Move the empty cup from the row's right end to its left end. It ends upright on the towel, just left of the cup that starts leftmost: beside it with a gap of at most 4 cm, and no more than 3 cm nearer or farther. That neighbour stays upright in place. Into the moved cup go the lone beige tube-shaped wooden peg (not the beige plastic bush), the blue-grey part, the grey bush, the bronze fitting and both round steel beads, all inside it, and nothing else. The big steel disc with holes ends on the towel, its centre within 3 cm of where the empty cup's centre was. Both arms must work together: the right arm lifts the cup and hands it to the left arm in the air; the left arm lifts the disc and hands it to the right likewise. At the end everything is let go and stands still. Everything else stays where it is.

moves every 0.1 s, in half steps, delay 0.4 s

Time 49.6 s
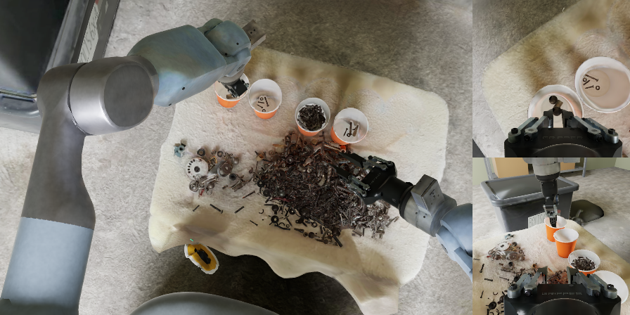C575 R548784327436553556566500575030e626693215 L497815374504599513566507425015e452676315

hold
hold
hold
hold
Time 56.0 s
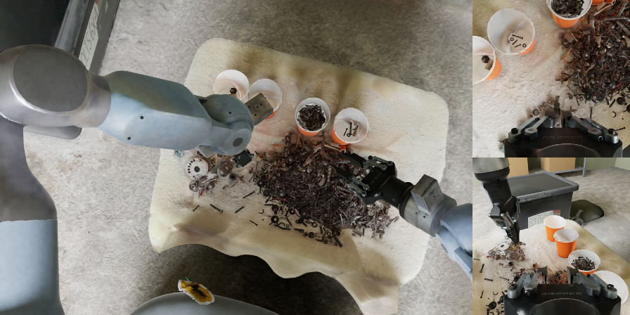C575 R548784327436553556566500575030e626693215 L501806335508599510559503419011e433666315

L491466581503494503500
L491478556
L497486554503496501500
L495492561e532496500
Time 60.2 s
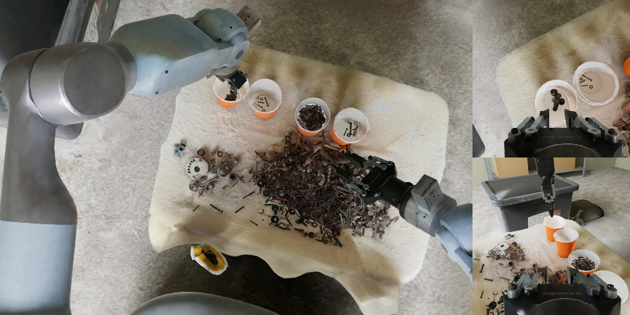C575 R548784327436553556566500575030e626693215 L495799371504599514577506436024e444663315

L459506453497478499500e434506497
L471516451496478495500
L468524448499474496500
L463522451497480499500
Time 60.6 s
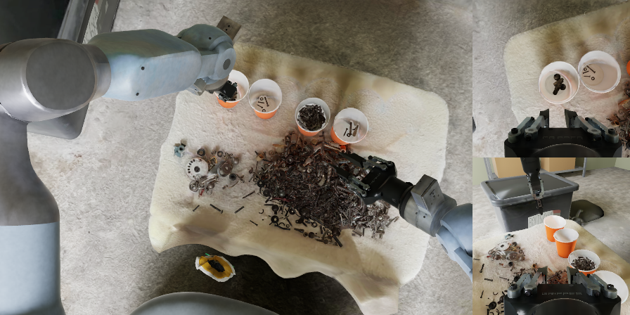C575 R548784327436553556566500575030e626693215 L488798363504599515587504451024e436658313

L463526451497480499500e426540493
L458530451499474496500e410556490
L470530449498476494500
L478532453499478496500
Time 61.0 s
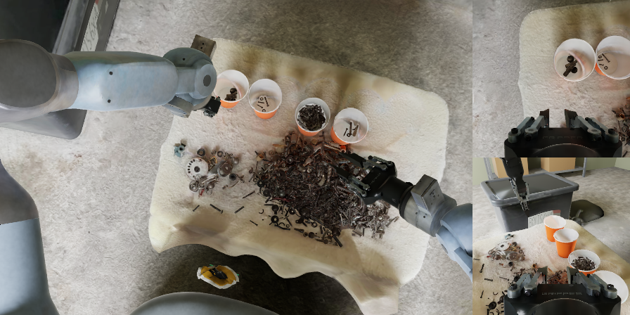C575 R548784327436553556566500575030e626693215 L481801355503599515594502467024e424660313

L474536460499476496500e445556487
L473534465497480497500e440564484
L490536478497490497500
L503534491
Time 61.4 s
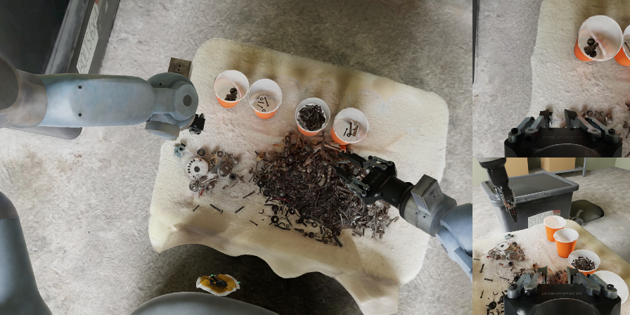C575 R548784327436553556566500575030e626693215 L473806347503599516599500483024e412668311

L499532496e485548494
L497526499e478550491
L499522496
L499518498
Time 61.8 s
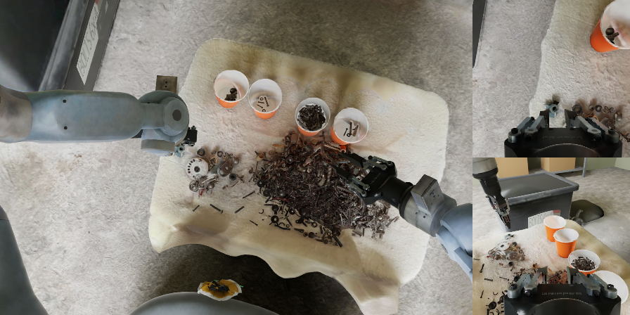C575 R548784327436553556566500575030e626693215 L469813342502599516600499494024e405677309

L497514499
L500512500e487528492
L502510499e484532491
L499510498
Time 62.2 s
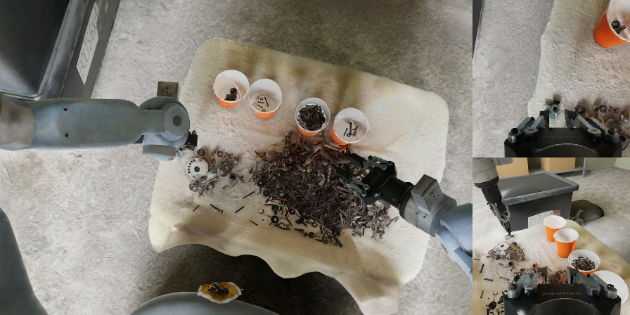C575 R548784327436553556566500575030e626693215 L469818342502599515600499494024e403684309

L497510499
L498506501
hold
Le492510494
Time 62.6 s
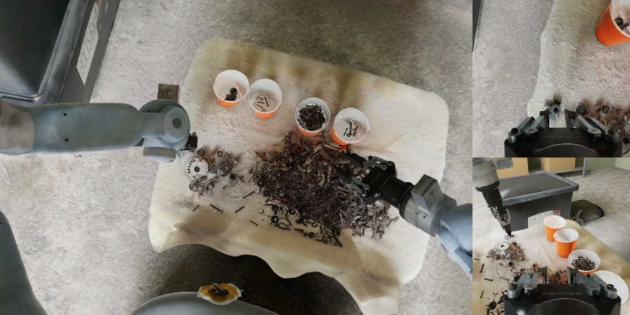C575 R548784327436553556566500575030e626693215 L469821341502599515600499494024e402688308

Le492510494
hold
hold
hold
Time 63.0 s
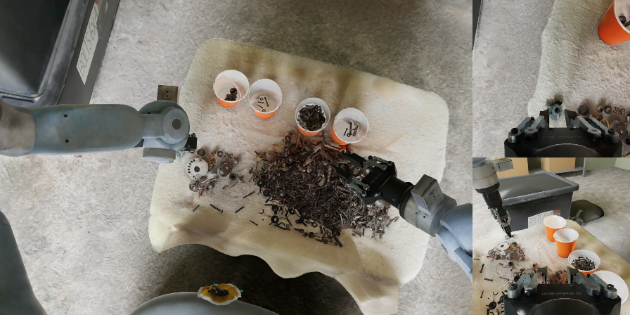C575 R548784327436553556566500575030e626693215 L469822341502599515600499494024e401689307

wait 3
L498500501500500500494
L500500500500500500494
L500500500500500500487
L500500500500500500489
L500500500500500500491
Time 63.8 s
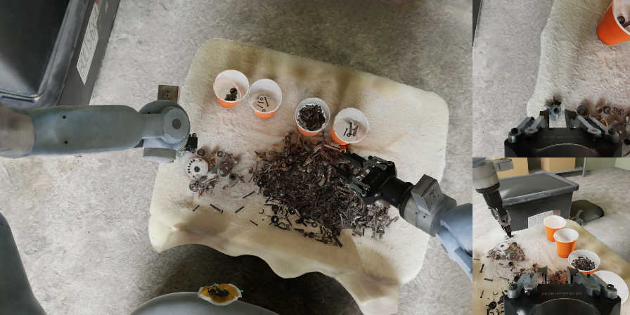C575 R548784327436553556566500575030e626693215 L469822341502599515600499494024e401690307

L500500500500500500492
L500500500500500500495
L500500500500500500495
L506454504499500503504
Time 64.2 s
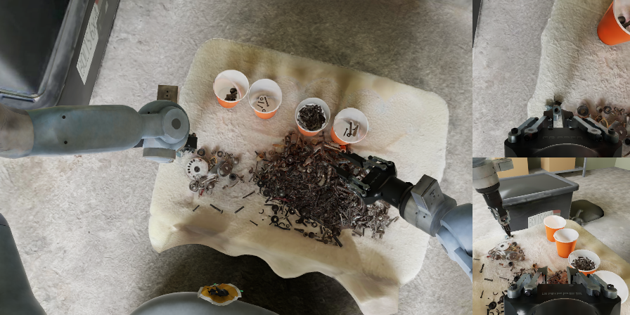C575 R548784327436553556566500575030e626693215 L469822341502599515600499494014e401690307

L510408509497500505500
L542398545501502504500e506482504
L561418570501502504500e532506514
L565446569
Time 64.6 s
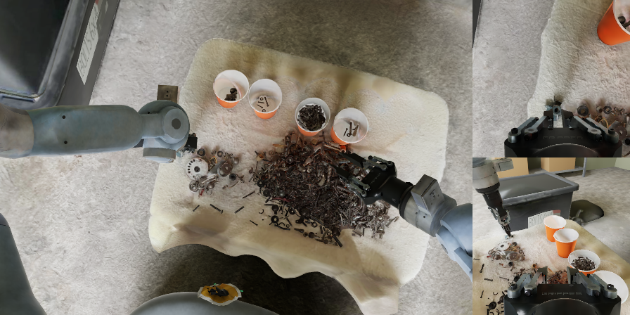C575 R548784327436553556566500575030e626693215 L468821341501599515600500494014e401690307

L555460562501498502500
L544466557
L535474541e528530508
L531482542501498502500e529540505
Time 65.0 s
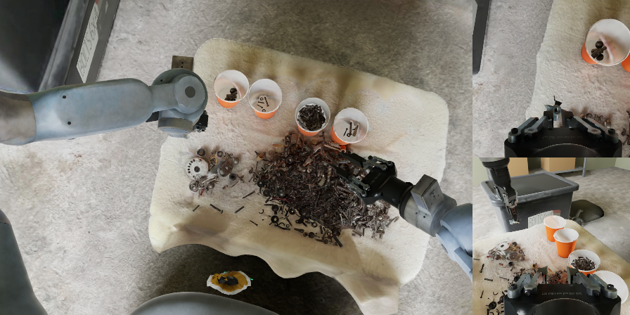C575 R548784327436553556566500575030e626693215 L475804349498599514600503493014e403687309

L542492543496498501500
L555486556497500503500
L535488541
L529510541e546534504
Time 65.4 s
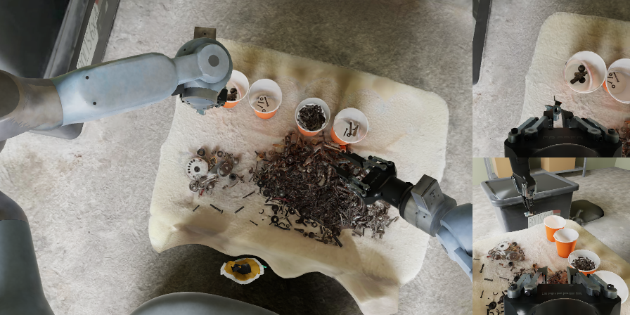C575 R548784327436553556566500575030e626693215 L483798359495599514600505493014e413688312

L530530547501498502500e559550501
L539540542
L521524525
L502526512
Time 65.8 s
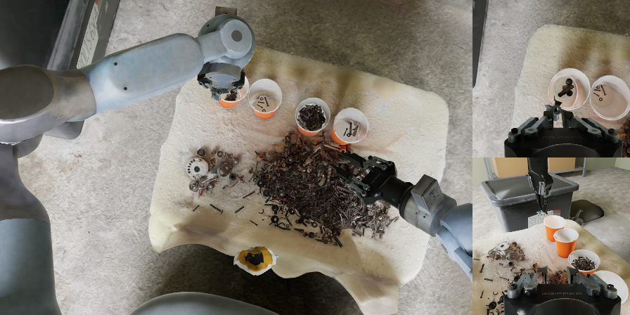C575 R548784327436553556566500575030e626693215 L491797368494599513599507493014e424692314

L499534503
L501540497e512536492
L499534496e510534492
L503526495
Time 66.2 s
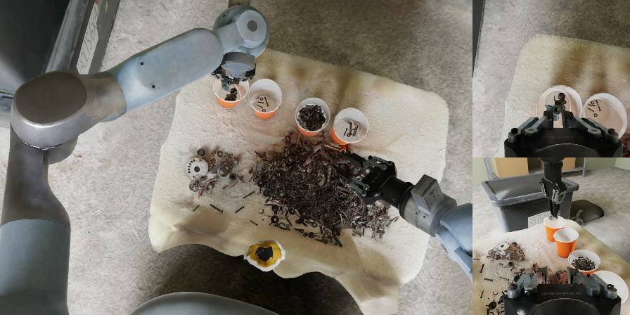C575 R548784327436553556566500575030e626693215 L496802374493599513599508494014e432699314

L504518499
L506514500
L504514499
L504514499
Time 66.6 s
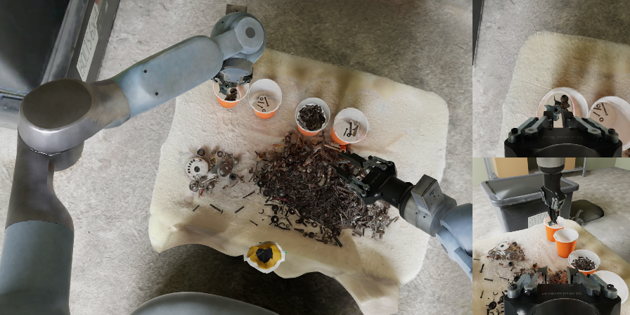C575 R548784327436553556566500575030e626693215 L494809374492599513599508494014e433704313

L501514497
L501512497
L501510497
L504506499
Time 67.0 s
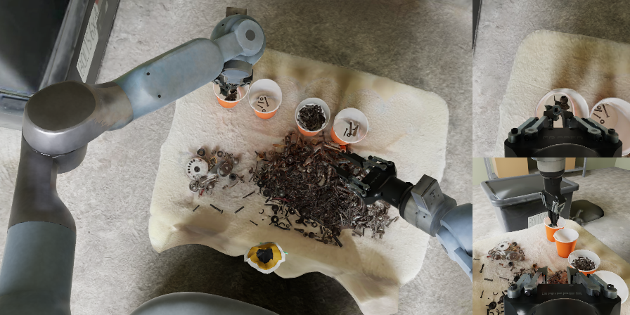C575 R548784327436553556566500575030e626693215 L495812375493599512600508494014e434705313

L504504499
L504502499
hold
hold
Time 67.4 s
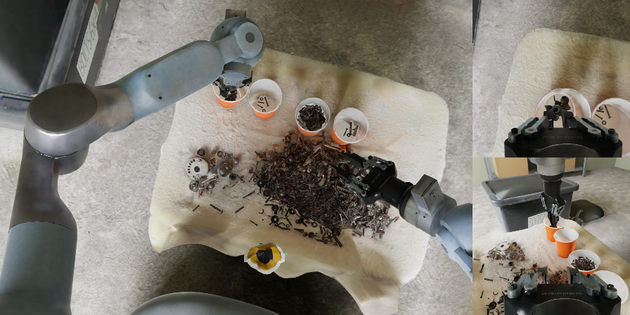C575 R548784327436553556566500575030e626693215 L495813375493599512600508494014e435706312

hold
hold
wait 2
L500500500499500503514
L500500500499500503508
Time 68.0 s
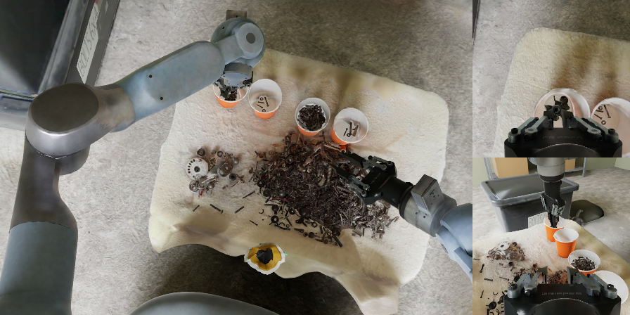C575 R548784327436553556566500575030e626693215 L495814375493599512600508494014e435706312

L500500500500500500505
hold
hold
hold
L500466500
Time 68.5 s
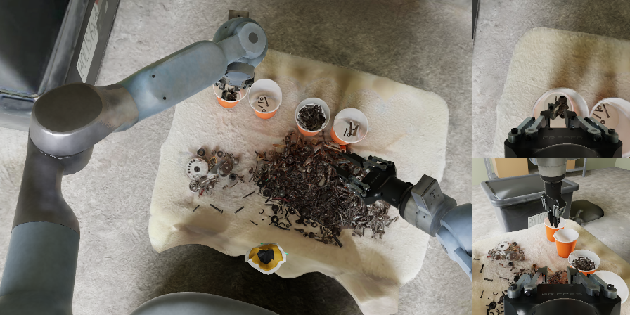C575 R548784327436553556566500575030e626693215 L495814374492599512599508494023e436706312

L504434499
L512410504
L514410504
L509444503e491486503
L503478503e496502499
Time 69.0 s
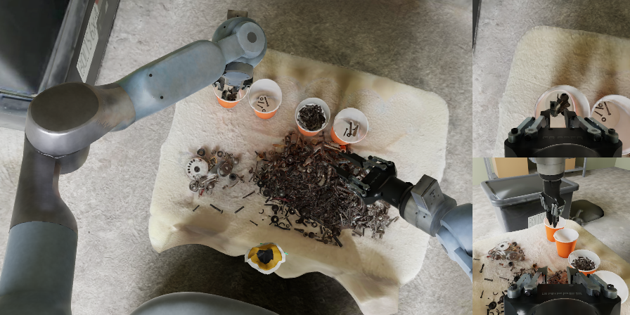C575 R548784327436553556566500575030e626693215 L495811374492599511599509494022e435705313

hold
hold
hold
hold
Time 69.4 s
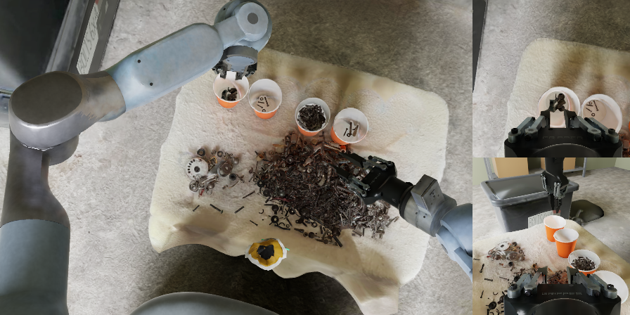C575 R548784327436553556566500575030e626693215 L497797374492599512599508494022e432699314

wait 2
L489500472499492498540
L478500446500482494540
L476502436499482492530
L481504430499484492511
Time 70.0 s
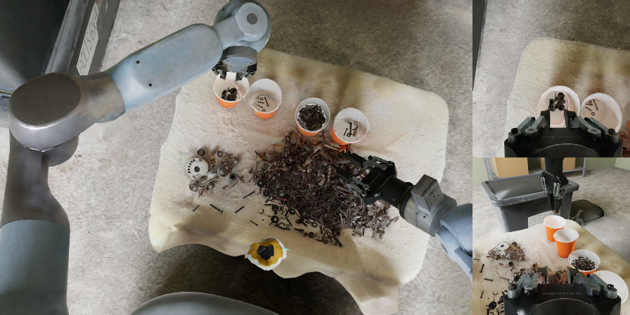C575 R548784327436553556566500575030e626693215 L496797374493599512599508494022e430700314

L480506427499484492500
L479508431499484492500
L480516433499484492500e444532472
L482524432499482492500e447538467
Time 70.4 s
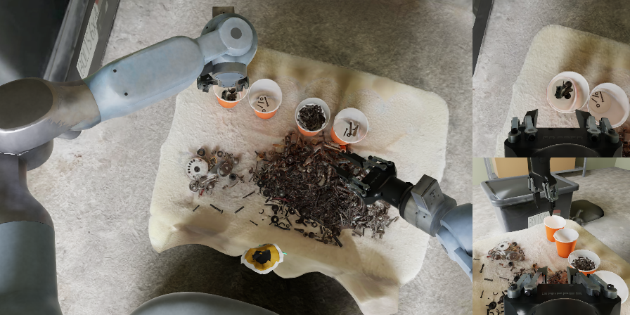C575 R548784327436553556566500575030e626693215 L492797365495599512600505506060e420701312

L482528434497482492500
L481526437499482492500
L479528437499482492500
L479528437500484494500
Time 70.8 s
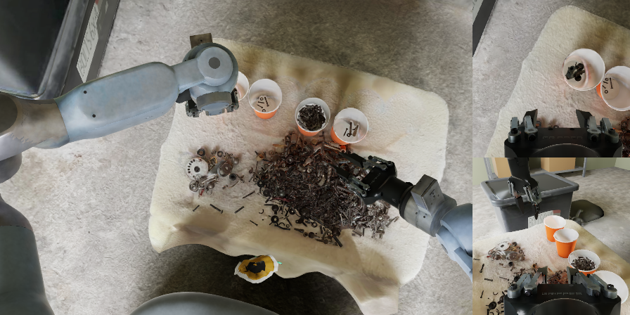C575 R548784327436553556566500575030e626693215 L487800353498599512598499519061e408704307

L482534441499484492500e460530463
L483540442499484492500e464534461
L483542449498484494500
L494524468499492496500
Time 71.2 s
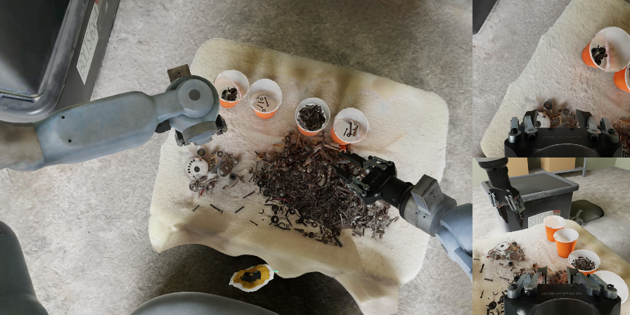C575 R548784327436553556566500575030e626693215 L482805341502599512594494533061e399709301

L500524487
L501530497
L499534496
L500530494e503524491
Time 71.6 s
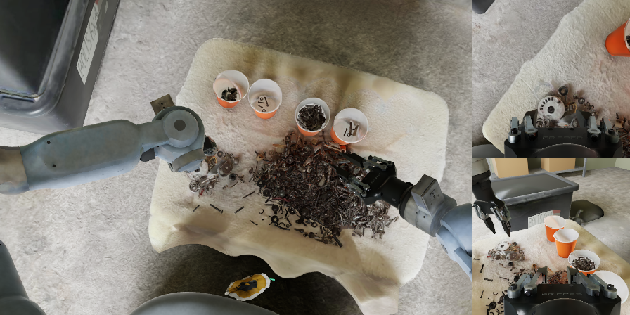C575 R548784327436553556566500575030e626693215 L478812331504599512590491543061e392714295

L501524496e503522489
L503518495
L502514499
L504512501
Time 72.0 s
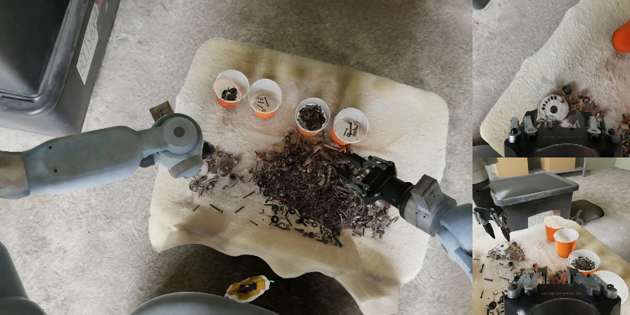C575 R548784327436553556566500575030e626693215 L478817331505599513590490543061e392716294

L504512499
L504514499
L501514497
L501510497
